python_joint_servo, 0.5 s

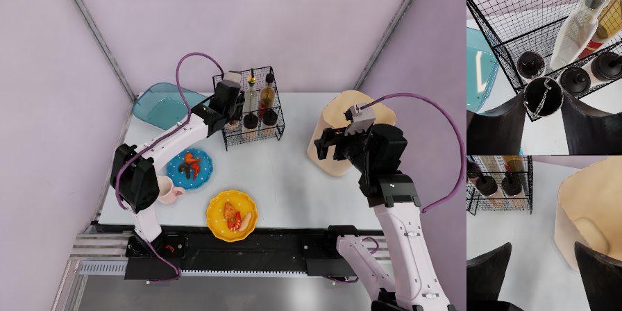R joints 1 44 53 -31 -10 -5, 271 -269 284, 91 21 -35, 22 -98 0, 85. L joints -37 107 93 -19 -21 -14, 451 33 228, 85 -19 -49, -22 -98 1, 40. Camera -124 8 849, 51 3 -86, 1 -100 -3
right.servo_j([0.016, 0.768, 0.924, -0.538, -0.179, -0.084])
right.gripper.move(0.085)
left.servo_j([-0.643, 1.868, 1.621, -0.331, -0.366, -0.244])
left.gripper.move(0.040)

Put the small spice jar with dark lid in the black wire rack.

left.servo_j([-0.646, 1.890, 1.523, -0.235, -0.368, -0.231])
left.gripper.move(0.000)
